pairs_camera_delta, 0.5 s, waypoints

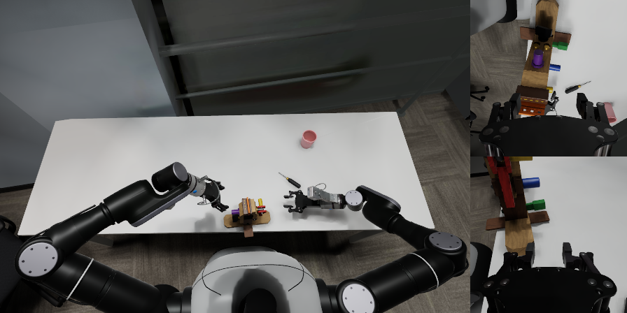R 215 187 1085, -90 8 43, 12 -90 42, 33. L -42 142 907, 52 34 78, -21 -84 51, 65. Camera 1159, -2 -43 -90

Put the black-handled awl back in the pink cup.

R: position x=+93 y=-51 z=+78 rotation rx=+1.0 ry=+8.7 rz=+26.3 grip=+1 | L: position x=-147 y=-17 z=+70 rotation rx=-6.1 ry=-0.9 rz=-19.0 grip=+1
